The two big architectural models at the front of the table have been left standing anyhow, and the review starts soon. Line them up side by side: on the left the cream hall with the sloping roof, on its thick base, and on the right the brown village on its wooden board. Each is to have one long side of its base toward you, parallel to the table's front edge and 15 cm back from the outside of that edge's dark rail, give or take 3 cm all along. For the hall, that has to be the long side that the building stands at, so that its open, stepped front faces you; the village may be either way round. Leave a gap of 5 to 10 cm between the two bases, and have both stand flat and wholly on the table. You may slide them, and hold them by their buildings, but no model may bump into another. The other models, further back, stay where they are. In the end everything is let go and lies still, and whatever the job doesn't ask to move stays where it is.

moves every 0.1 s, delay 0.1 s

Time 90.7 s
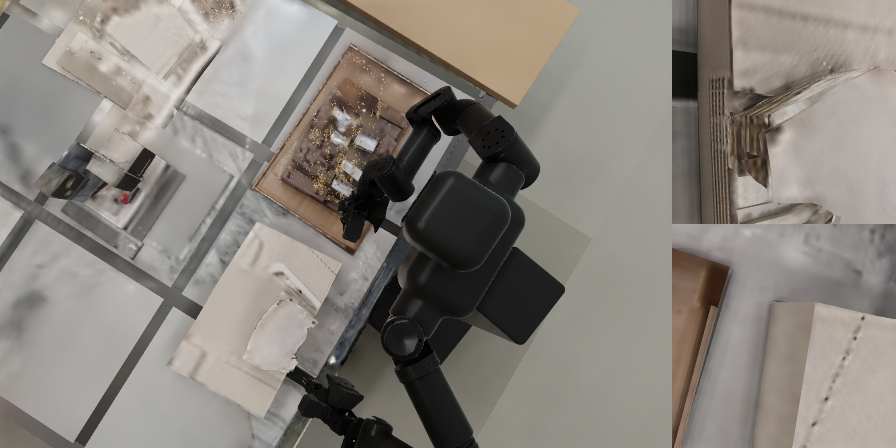C584 R510825277474587458407489535000e581768354 L478819161444576533550500587000e563709142

R491509481
R493509480499499501500
R494508483
R496506490
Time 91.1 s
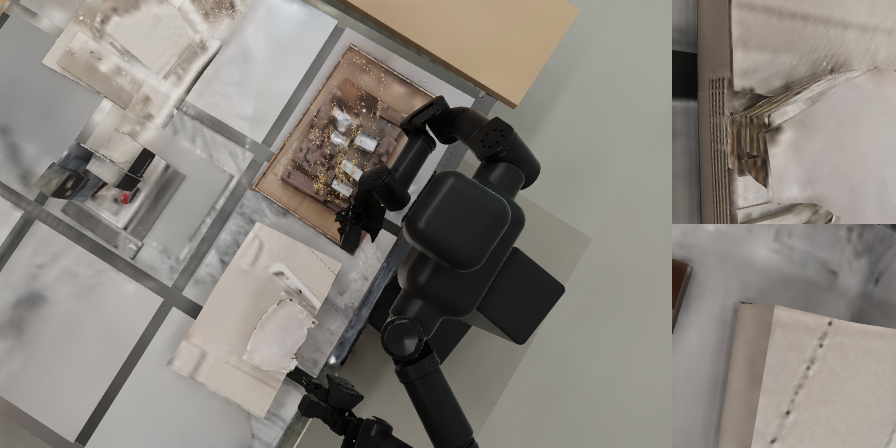C584 R508828269474586456407489534000e578771349 L478819161444576533550500587000e563709142

R496504492499500501500
R496504493
R496503493
R496502494
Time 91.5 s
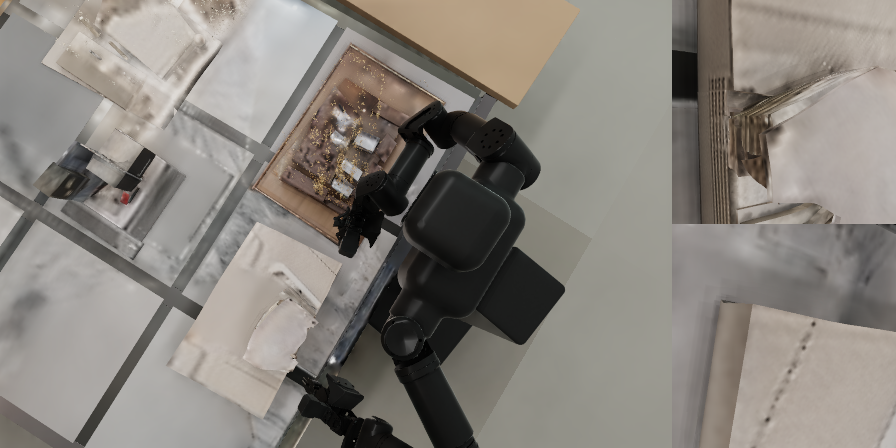C584 R506829265473585455407488534000e577772346 L478819161444576533550500587000e563709142

R496503496
R497503497
R498502497
R498502498
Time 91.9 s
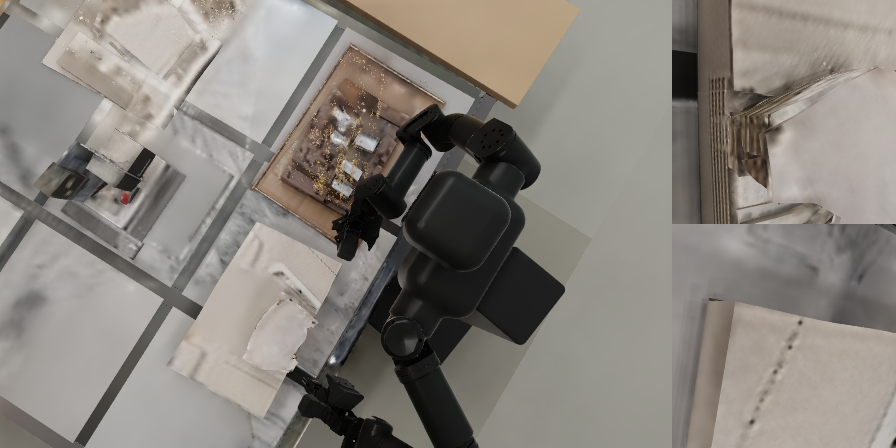C584 R505830263473585455406488533000e576773344 L478819161444576533550500587000e563709142

R497503498
R498502499
hold
hold
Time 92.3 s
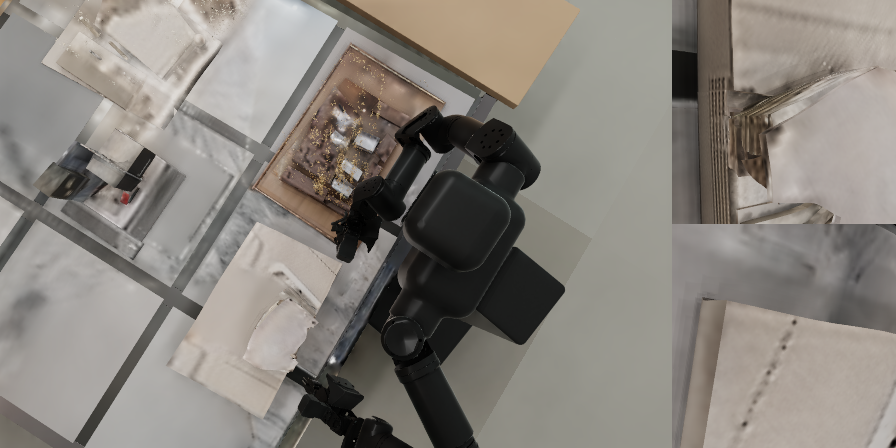C584 R505830262473585455406488533000e575773343 L478819161444576533550500587000e563709142

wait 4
R498501497
R496500494
R495500490
R495500489
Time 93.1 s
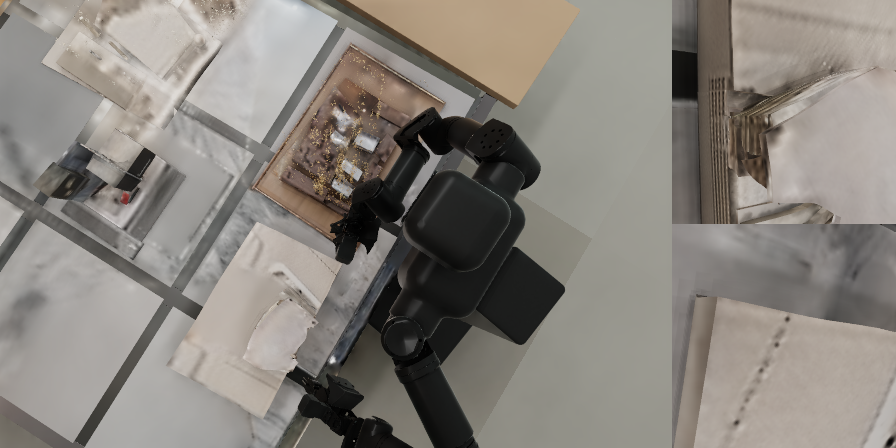C584 R504830260473585455407488534000e574774342 L478819161444576533550500587000e563709142

R496500487
R497500487
R499500491
R500500492
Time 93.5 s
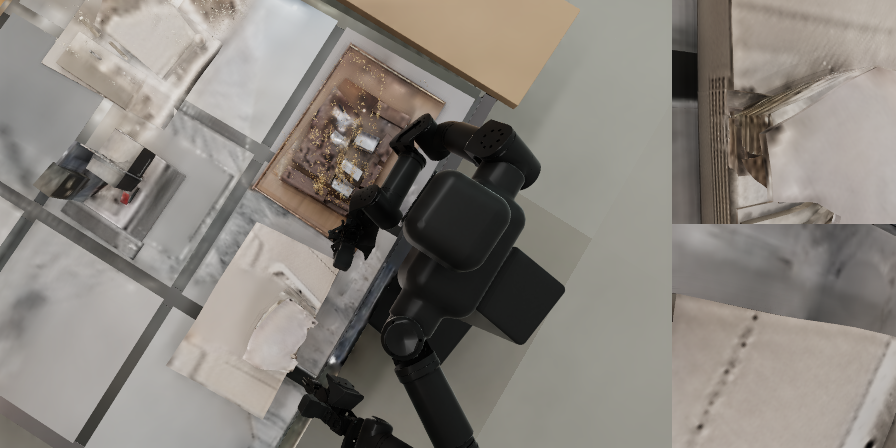C584 R502830256473585455407488534000e571775338 L478819161444576533550500587000e563709142

R500499491
R500498489
R500499492
R500499492
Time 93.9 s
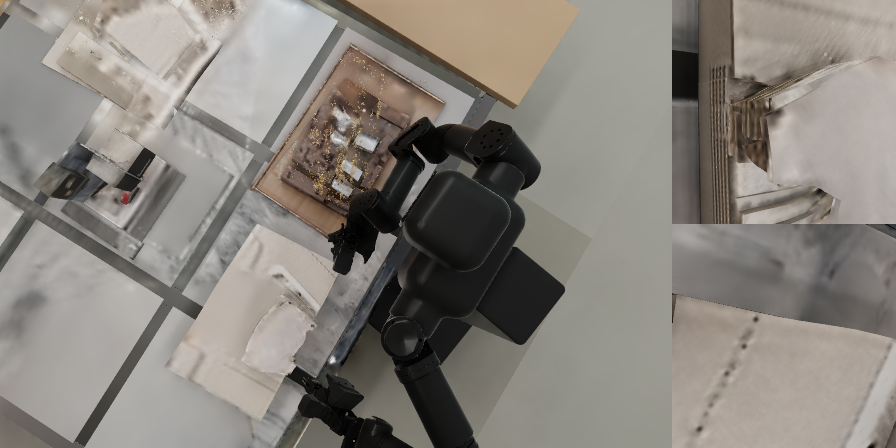C584 R502831253473585456407488534000e570775336 L478819161444576533550500587000e563709142

R500499493
R501499492
R500499494
R500499495
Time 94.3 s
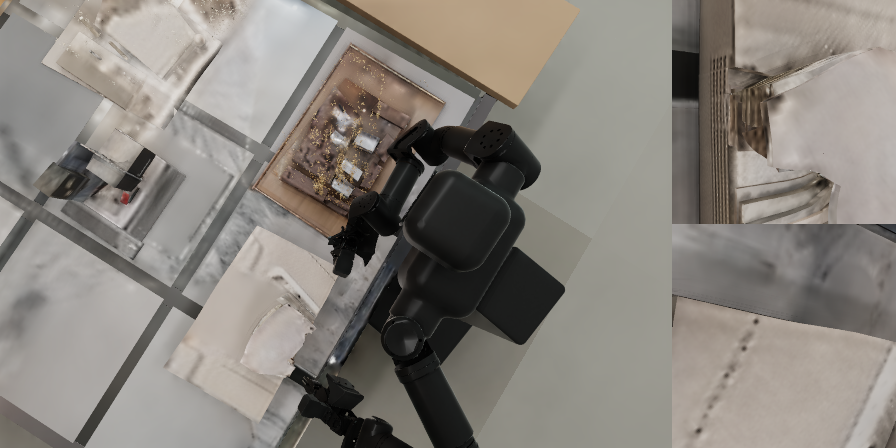C584 R502831251473585456407488534000e570776334 L478819161444576533550500587000e563709142

R500499496
R500499497
R501499498
R500499498
R500499498
R500498498
R500499498
R500499499
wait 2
R502497503500500500540 L500494498499500499540
R504495507500500500540 L500488496499500499540
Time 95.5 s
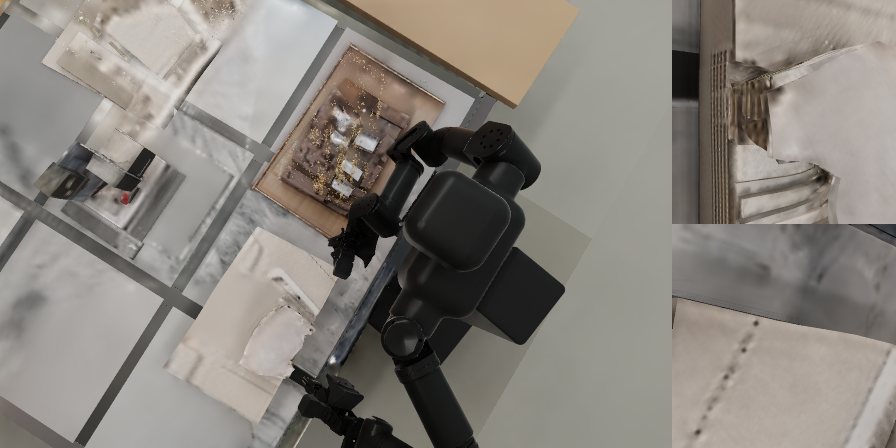C584 R503830250473585455407488534004e570776334 L478819161444576532550500587004e563708142

R505495510500500500540 L500485497499500499540
R504496513500501500540 L500486497500500499540
R502496512501501500540 L500488498500500499540
R502495513501501499528 L500488496499500500528
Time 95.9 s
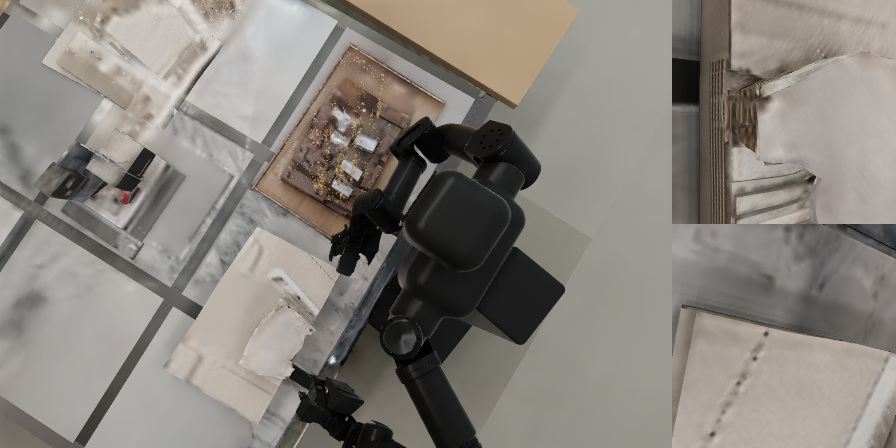C584 R505828252473585454406488533059e571775337 L478814160445577532550500587059e563703143

R503493513501501499513 L500486497499500500513
R502491515 L500485496
R503491514 L500485497500501499500
R502491515 L500486496
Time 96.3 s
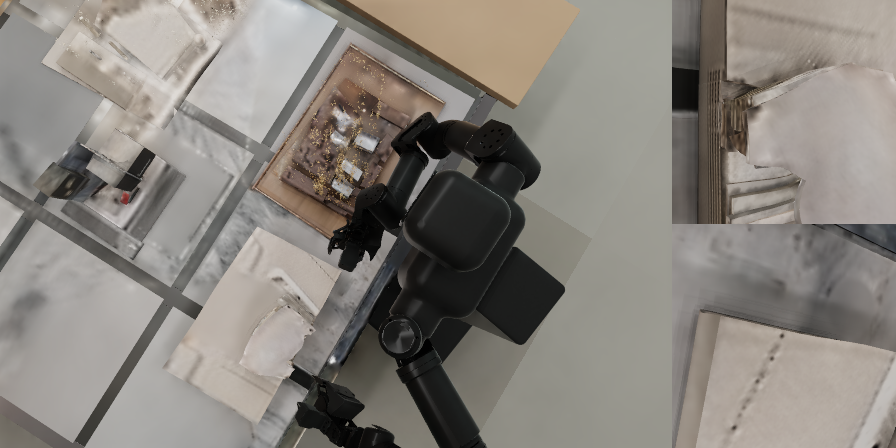C584 R507825256474585455406489533079e572774340 L478808158446578531550500587079e564699144

R503491515 L500486496499500499500
R502493513 L500489497
R501492512 L500491499
R502491513501502499500 L500493499
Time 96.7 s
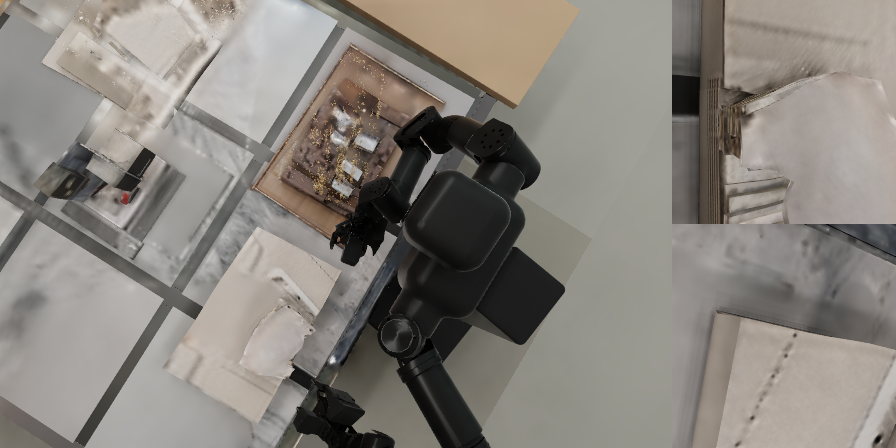C584 R508822260474585455406489533079e574773343 L478803156446579530550500587079e565694145

R501489514 L500493499
R501488513 L500494499
R501488514502501499500 L500494499
R501489514 L500493499500500499500
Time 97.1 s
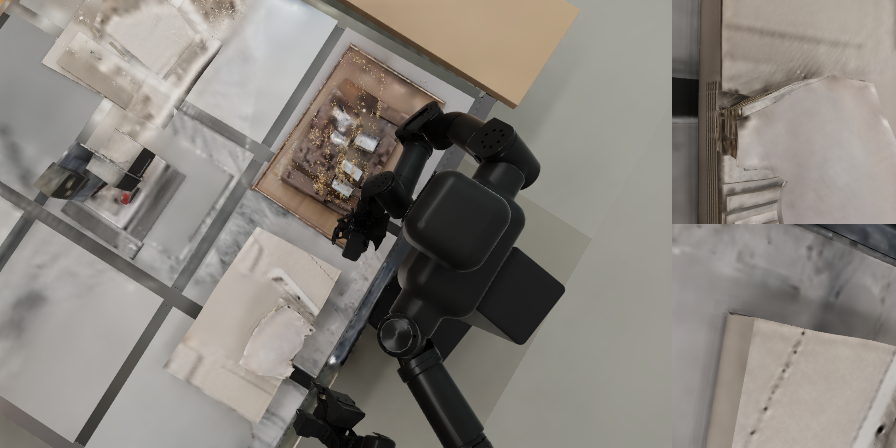C584 R510818264475586455407490534079e574771346 L478801156446579530550500587079e566692146

R500488513 L500493499
R501490512 L500494499e504499502
R501490512501502500500 L500497500e505501502
R501491512 L498498501
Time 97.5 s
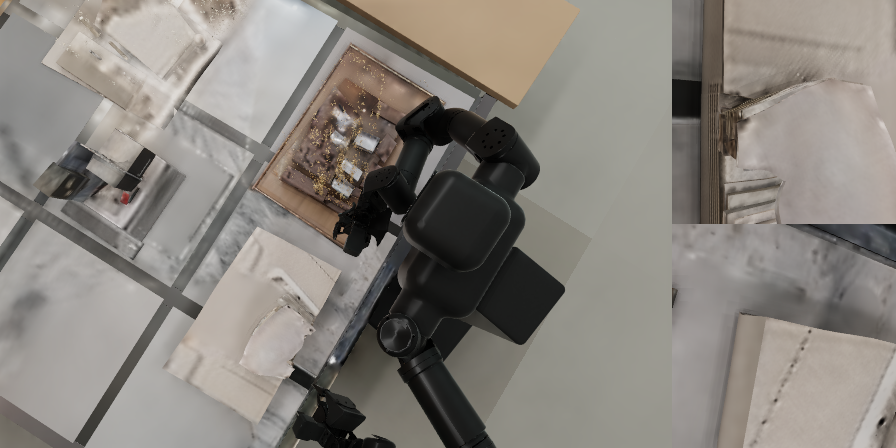C584 R511813267475586456407490535079e574769349 L479799155447580530549500587079e566691147

R500491511 L499499502
R500492510
R500492510501502499500 L499499501
R500493509
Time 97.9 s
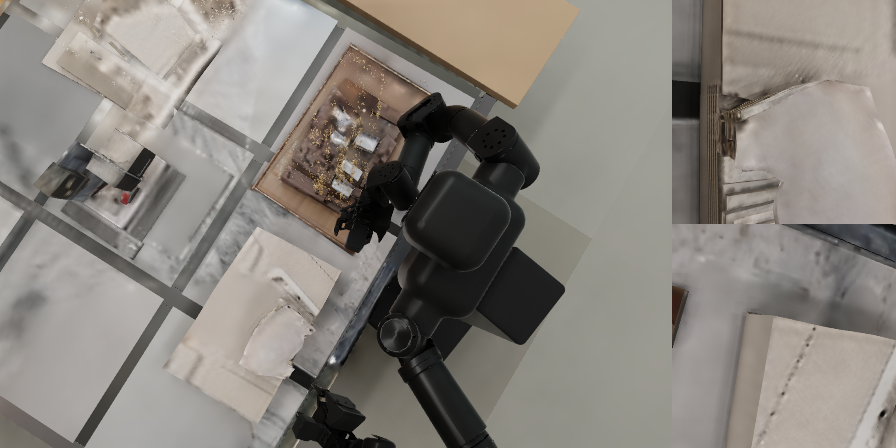C584 R512810270475587457407491536079e574768350 L479798155447579530550500587079e567691147

R500494508
R500495508
R500495508
R499495508
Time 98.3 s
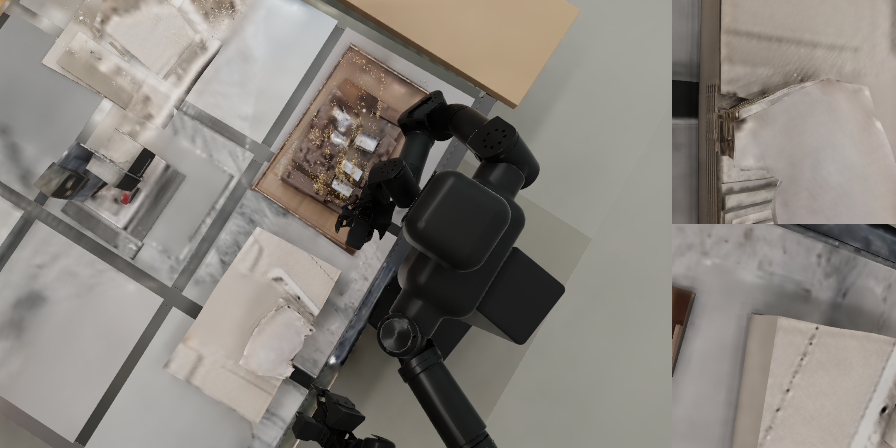C584 R513807271475587457407491536079e574767351 L478798155447579530550500587079e567691147

R500496507
R499497507 L500499500
R500497507
R499497507502501499500
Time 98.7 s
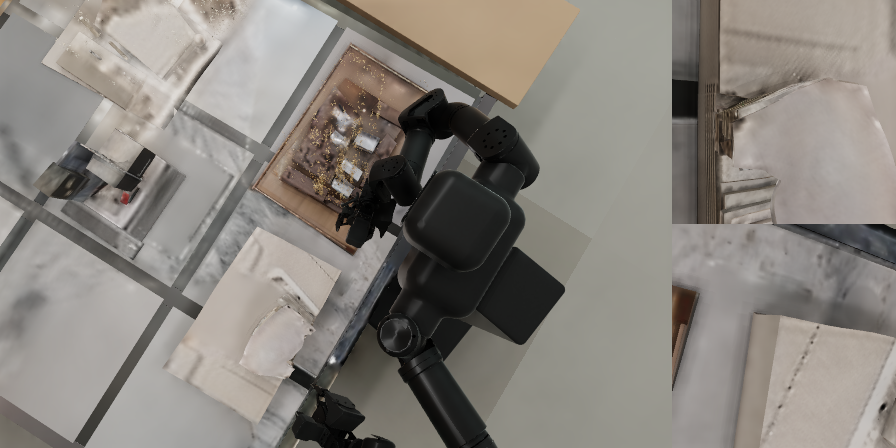C584 R513806273475587457407491536079e574767352 L478798155447579530550500587079e567691147

R500496507
R499495506
R500496506
R499497507
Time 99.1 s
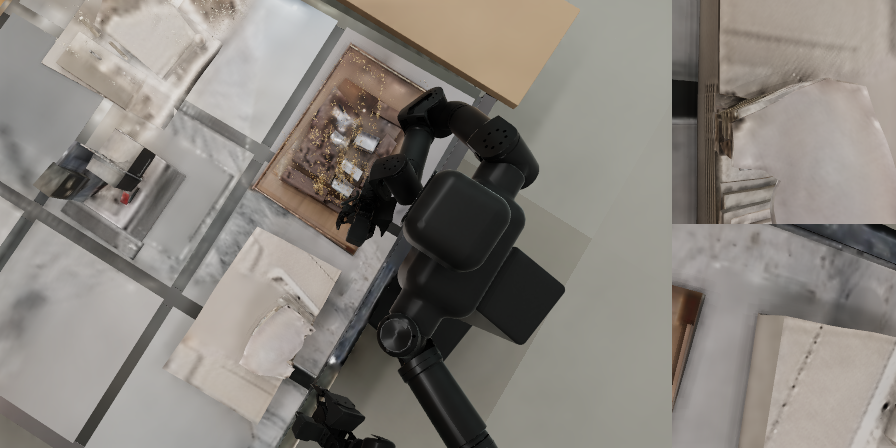C584 R513804274476587458407492536079e573766353 L478798155447579530550500587079e567691147

R500497507
R500497507
R499498505
R499499504
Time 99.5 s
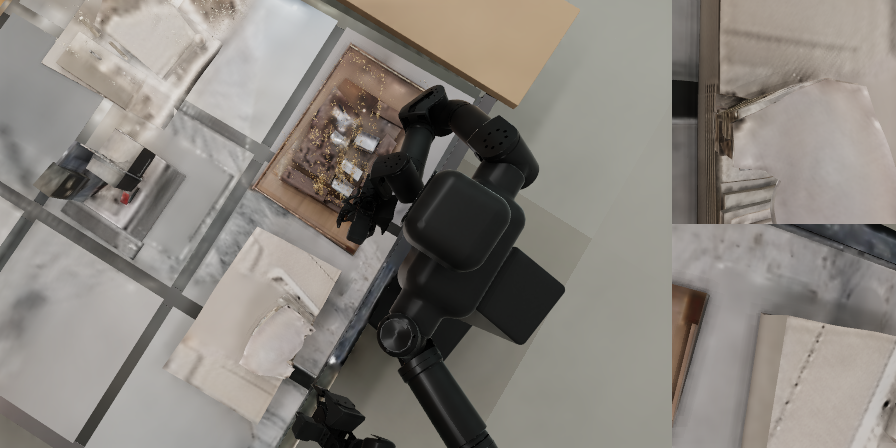C584 R514803275476587458407492536079e574765354 L478798155447579530550500587079e567691147

R499499504
R499499503
R498500504
R499500503
R499500503
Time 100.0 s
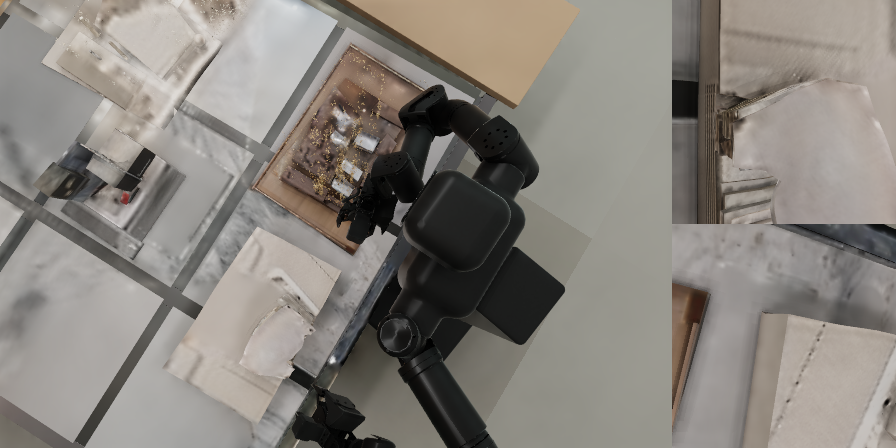C584 R514803275476588458407492536079e574765354 L478798155447579530550500587079e567691147

R499500502
hold
hold
hold
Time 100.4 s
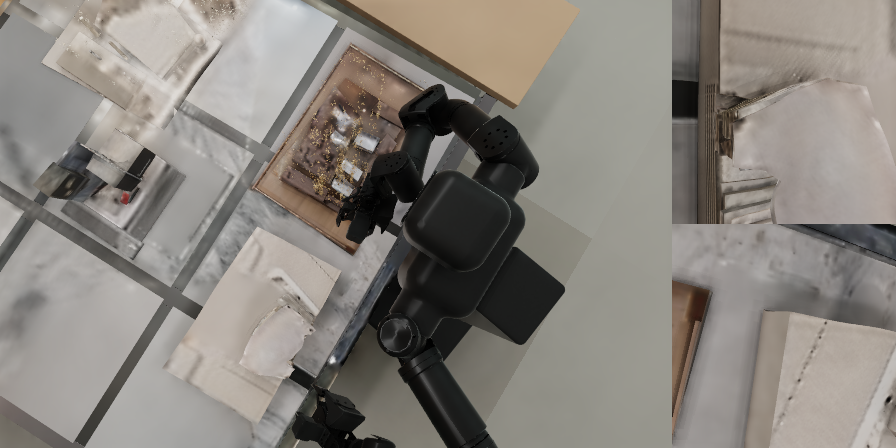C584 R513803276475588459407491537079e574765354 L478798155447579530550500587079e567691147

hold
hold
hold
hold
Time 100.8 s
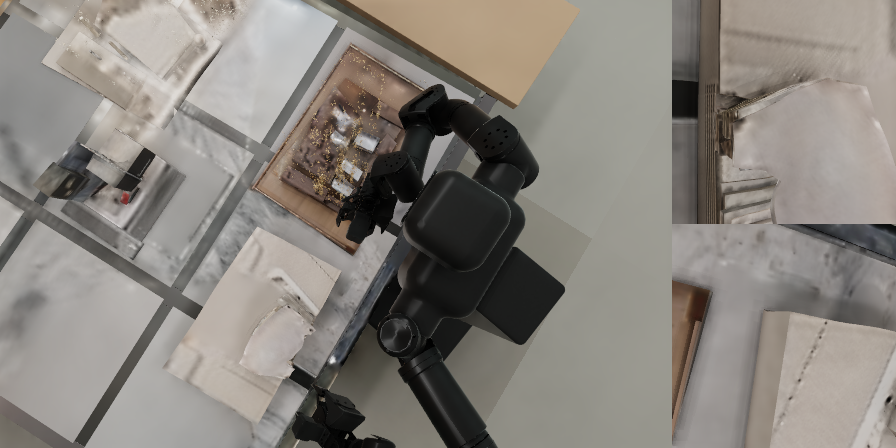C584 R513803276476588459407491537079e574765354 L478798155447579530550500587079e567691147

hold
hold
hold
hold
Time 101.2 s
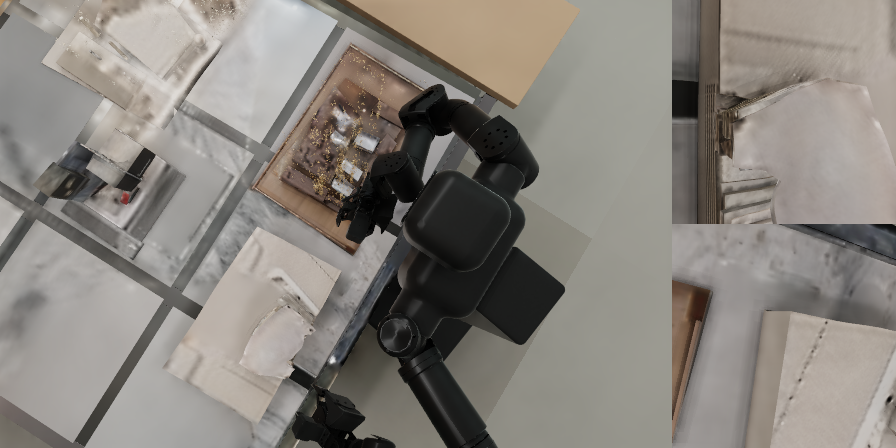C584 R513803276476588459407491537079e574765354 L478798155447579530550500587079e567691147

hold
hold
hold
hold
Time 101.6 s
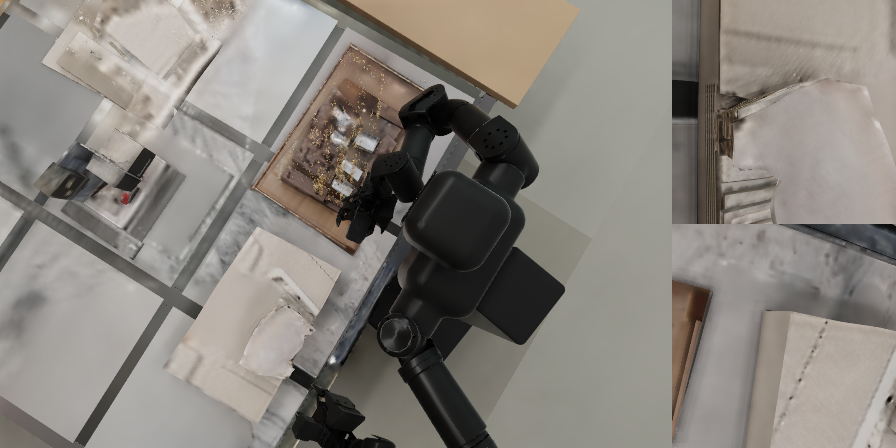C584 R513803276476588459407491537079e574765354 L478798155447579530550500587079e567691147

done
